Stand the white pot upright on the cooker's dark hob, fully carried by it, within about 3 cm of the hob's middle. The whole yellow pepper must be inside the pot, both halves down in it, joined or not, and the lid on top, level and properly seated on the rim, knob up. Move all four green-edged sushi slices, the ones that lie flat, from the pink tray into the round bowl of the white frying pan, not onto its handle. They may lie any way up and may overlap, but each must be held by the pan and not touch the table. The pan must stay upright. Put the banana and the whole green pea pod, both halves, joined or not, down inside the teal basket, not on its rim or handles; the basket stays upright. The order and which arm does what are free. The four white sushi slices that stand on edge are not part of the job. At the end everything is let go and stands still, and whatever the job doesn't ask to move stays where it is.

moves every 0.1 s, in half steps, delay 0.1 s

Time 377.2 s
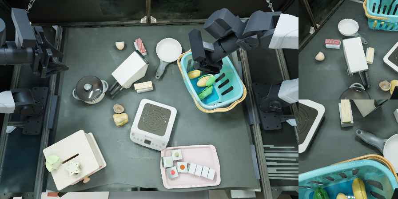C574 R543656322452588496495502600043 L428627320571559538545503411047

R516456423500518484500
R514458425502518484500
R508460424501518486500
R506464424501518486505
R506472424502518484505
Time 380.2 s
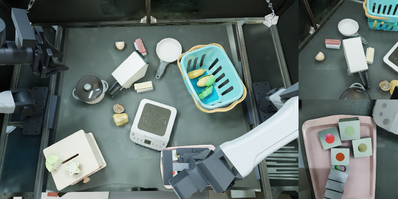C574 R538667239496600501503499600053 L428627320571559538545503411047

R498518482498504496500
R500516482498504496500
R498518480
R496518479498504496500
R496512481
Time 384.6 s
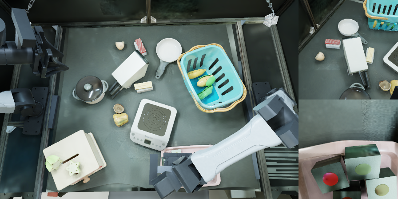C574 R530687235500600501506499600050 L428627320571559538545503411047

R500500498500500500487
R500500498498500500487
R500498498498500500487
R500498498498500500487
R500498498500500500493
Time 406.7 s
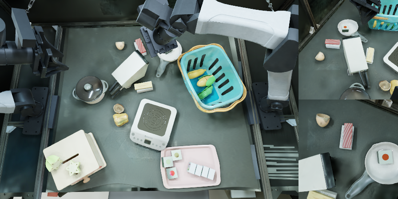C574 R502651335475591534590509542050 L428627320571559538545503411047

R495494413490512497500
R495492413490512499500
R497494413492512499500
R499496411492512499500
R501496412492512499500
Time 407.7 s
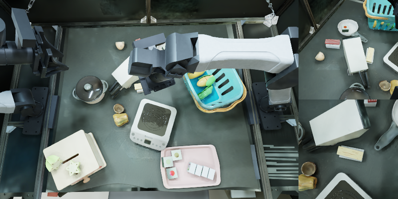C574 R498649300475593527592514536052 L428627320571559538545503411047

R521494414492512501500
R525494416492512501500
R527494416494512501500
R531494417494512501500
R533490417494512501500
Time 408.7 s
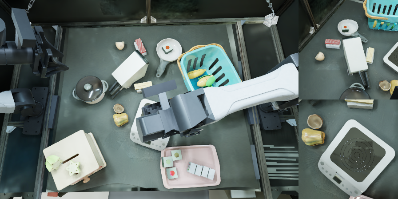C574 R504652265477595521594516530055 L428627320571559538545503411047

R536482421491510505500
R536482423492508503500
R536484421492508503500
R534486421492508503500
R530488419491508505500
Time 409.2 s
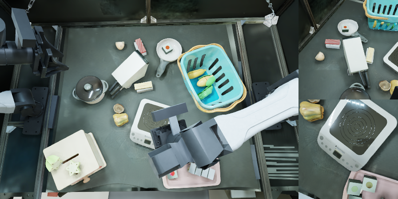C574 R510652248476595518594518529057 L428627320571559538545503411047

R520492446494508503500
R517498451494508501500
R516504457496508500500
R517506455496508498500
R516504465498506498500
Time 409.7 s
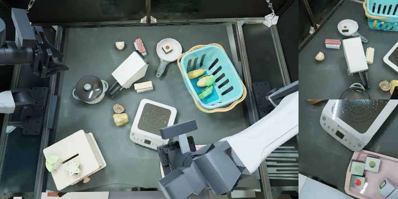C574 R514651236474595515594522527057 L428627320571559538545503411047

R515504467498506498500
R515502473498506498500
R514502477498506498500
R514502477
R514502479
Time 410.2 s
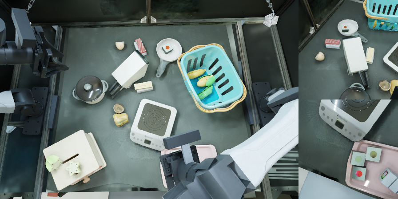C574 R515651230474595515594522525057 L428627320571559538545503411047

R512502479498504500500
R512504481
R512504483
R509504487
R507504493
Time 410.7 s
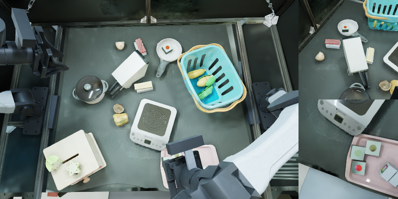C574 R516651227474595514594522524057 L428627320571559538545503411047

R504502496
R504502496
R504502498
R506502499
R506502499
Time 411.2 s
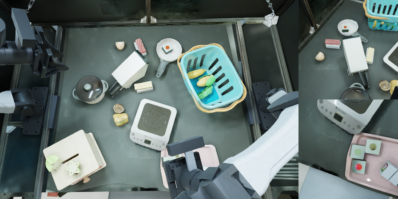C574 R517651226474596514595523523057 L428627320571559538545503411047

R506502499
R504502500
hold
hold
hold
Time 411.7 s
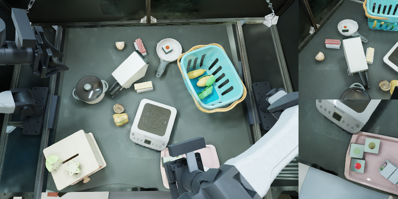C574 R517651226474596514595522523057 L428627320571559538545503411047

R497528508501504492500
R494554516500506484500
R494578519500508476500
R496594520499508472500
R492594519499510474500
R494588516496508476500
R493578505494506481500
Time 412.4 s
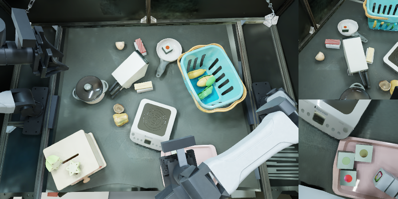C574 R517666230489598519598507519057 L428627320571559538545503411047

R494570501493506485500
R492556497493504491500
R490546495492502495500
R488540495492502499500
R488536495494502501500
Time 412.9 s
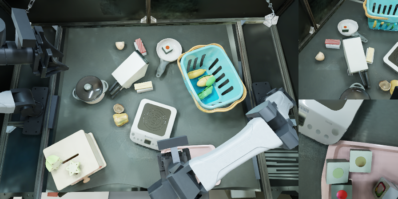C574 R518678231499598519599498516057 L428627320571559538545503411047

R488528497494502501500
R488526497494500501500
R488524497494500501500
R488522497494500501500
R488524497
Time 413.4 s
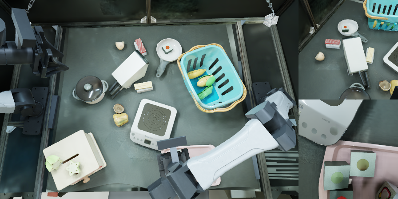C574 R518682231499598519599498516057 L428627320571559538545503411047

R490524497
R490526499
R492520499
R490514499
R492510499
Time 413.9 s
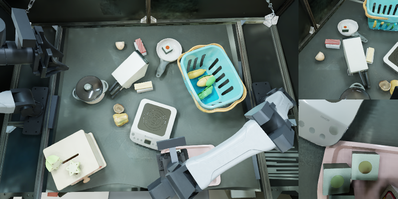C574 R517685231498598518599499516057 L428627320571559538545503411047

R492508499
R494508499
R494508499
R494508499
R496506500
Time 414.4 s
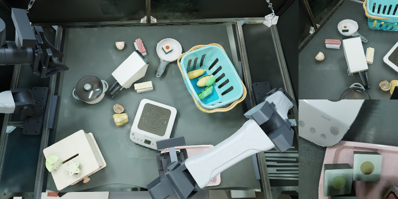C574 R517686231498598517599499515057 L428627320571559538545503411047

hold
hold
hold
hold
hold
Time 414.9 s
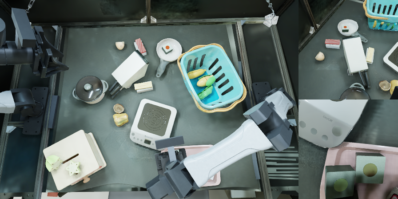C574 R516687231498599516599499516057 L428627320571559538545503411047

R502498500500500500493
R502498500500500500493
R502498500500500500487
R500498500500500500487
R500498500500500500487
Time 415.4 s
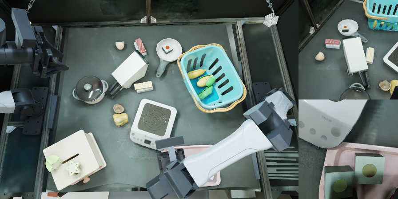C574 R516687231498599517599499516039 L428627320571559538545503411047

R500496500500500500487
R500498500500500500493
R500496500500500500487
R500498500500500500493
R500498500500500500493
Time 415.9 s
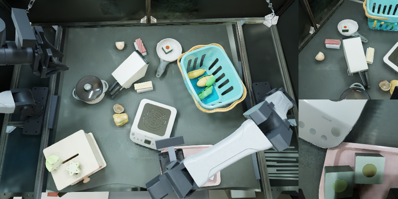C574 R516687231498599517599499516033 L428627320571559538545503411047

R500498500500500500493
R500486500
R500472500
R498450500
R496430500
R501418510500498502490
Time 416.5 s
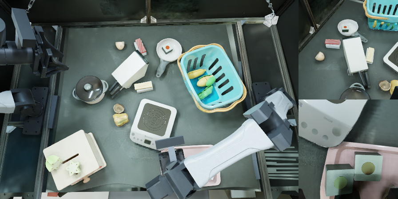C574 R516684231499599517599499516033 L428627320571559538545503411047

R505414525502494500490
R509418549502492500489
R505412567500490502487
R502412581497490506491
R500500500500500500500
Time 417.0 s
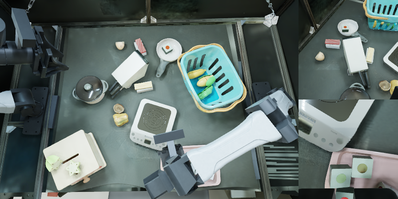C574 R516673236499599516598498519004 L428627320571559538545503411047

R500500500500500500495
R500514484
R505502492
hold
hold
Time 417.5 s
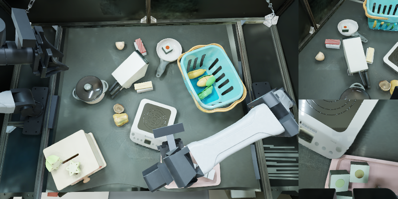C574 R516672239500599517598497519000 L428627320571559538545503411047

hold
R499502488500504502512
R500506478500504504512
R501510472500506504523
R502514464500508504508
R500520462500508504518
R496524463500510504510
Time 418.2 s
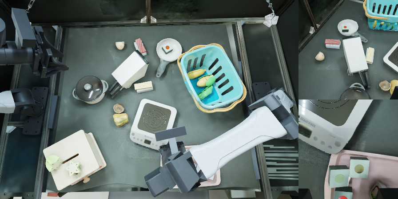C574 R517672236499599517598498518027 L428627320571559538545503411047

R491528467500510504520
R489526467497512506511
R487528469497510506510
R489532471497508506500
R490540477498504504500
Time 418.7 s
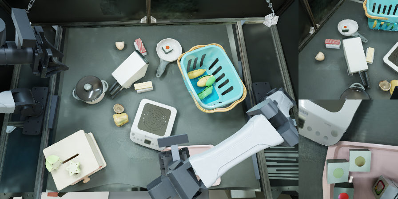C574 R517676231499599517599499513050 L428627320571559538545503411047

R492542483
R495538487
R497534490
R497532490
R499530492
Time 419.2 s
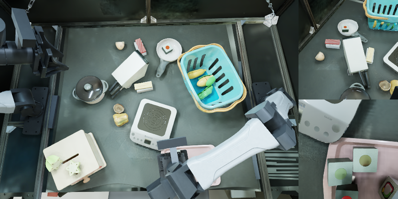C574 R516681230498599516599500513051 L428627320571559538545503411047

R501532492
R501534492
R501534492
R501530492
R501524492
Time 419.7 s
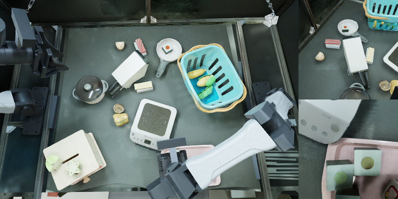C574 R516684230498599516599500512051 L428627320571559538545503411047

R501518492
R501516494
R503514494
R503514494
R503514494
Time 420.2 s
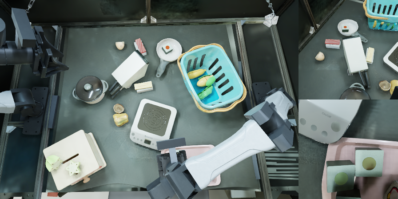C574 R516685229497599516599501512051 L428627320571559538545503411047

R502512496
R500506498
hold
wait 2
R500498500500502502493
R498498500500500502493
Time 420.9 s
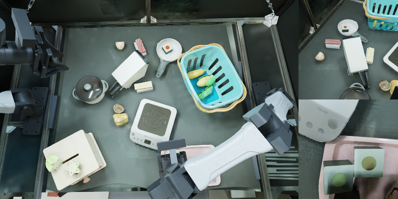C574 R516687229498599516599500512049 L428627320571559538545503411047

R500498502500500500487
R506498505502500498487
R506498503502500498493
R506496503502498498487
R504496502502500498493
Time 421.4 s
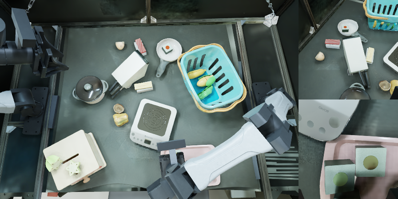C574 R516687228497599516599501511034 L428627320571559538545503411047

R502496502502500500493
R502496502500500500487
R502496502500500500493
R502496502500500500493
R502496502500500500493
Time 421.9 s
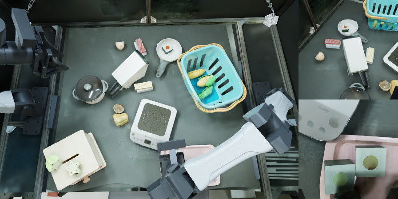C574 R516687228497599516599501511033 L428627320571559538545503411047

hold
hold
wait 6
R498484500
R498472500
R498448500
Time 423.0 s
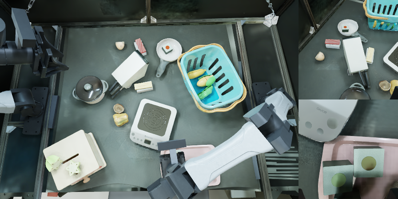C574 R517687229498599516599500511033 L428627320571559538545503411047

R494426497
R485406505497496506490
R486400517495494508490
R490408543497490508490
R491418563497488506490
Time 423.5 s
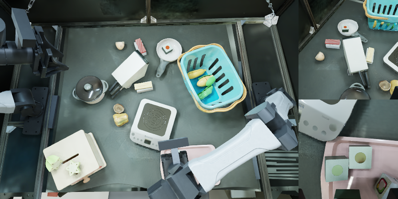C574 R518677230500599517599498513033 L428627320571559538545503411047

R488434581497488506490
R487450589500490504490
R491462588502488504490
R492464580499488506490
R492462578499486508490
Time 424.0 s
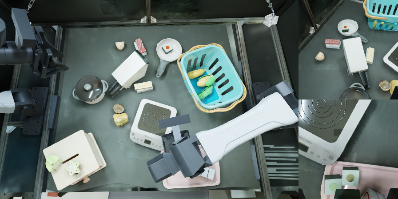C574 R519666246500599517598497517033 L428627320571559538545503411047

R486460577497486510490
R480460578497488512490
R478464580497488512490
R482466581499488510490
R482468581499486510490
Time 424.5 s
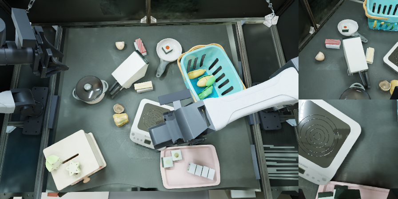C574 R521660263500599517598496521033 L428627320571559538545503411047

R484468581499486510490
R485468583499486510490
R485468585499486510490
R483470585501486510490
R485472585501486510490
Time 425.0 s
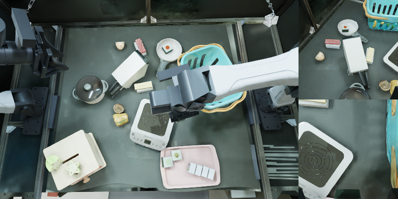C574 R521655280499599516597497525033 L428627320571559538545503411047

R487472585501486510490
R487472585501486510490
R487472587501486510490
R485474587501486510490
R483472587501486510490
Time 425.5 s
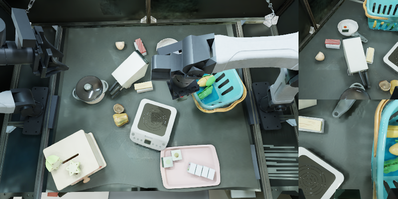C574 R522651297499599516596496529033 L428627320571559538545503411047

R481468587501486512490
R481468587501486512490
R485474587499484510490
R487480587499484508490
R489486587499486506490
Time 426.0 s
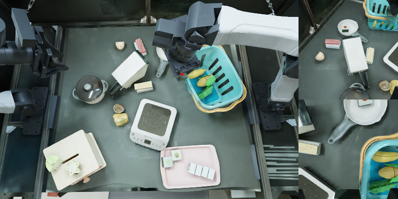C574 R523647315494598517594500533033 L428627320571559538545503411047

R489494587500486502490
R489500589500486500490
R489504589500486498490
R489506591500486500490
R489506591500486502490
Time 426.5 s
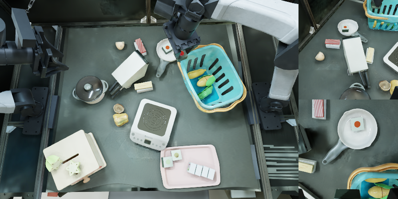C574 R523644332492598517593501537033 L428627320571559538545503411047

R487514591500486502490
R483522591502486504490
R477540582502486504490
R474556578503486506490
R471572563503488506490
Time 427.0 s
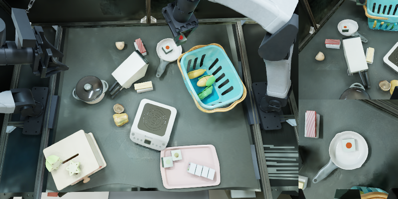C574 R523646348492598517591500542033 L428627320571559538545503411047

R470586553503490508490
R476600538502492504490
R475602528500492504490
R473598523501492506490
R471594523501492508490
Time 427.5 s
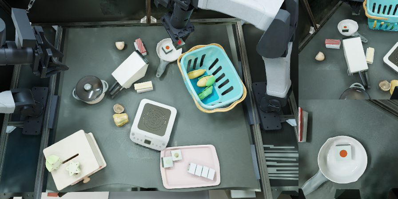C574 R524661353494599515589498546033 L428627320571559538545503411047

R473572523503494508490
R471566523503496508490
R471562525503498508490
R474564521501498506490
R478566518
